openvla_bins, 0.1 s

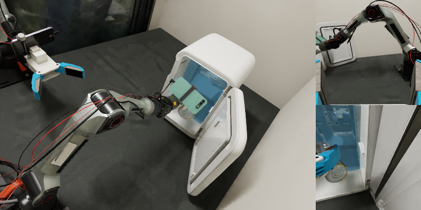R 176 -38 999, 57 -12 82, 67 64 -37, 39. L -331 -69 743, 73 60 -34, -66 49 -56, 157. Camera 786, 27 -67 -69

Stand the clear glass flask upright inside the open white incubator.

128 128 128 128 128 128 36 128 128 128 128 128 128 255
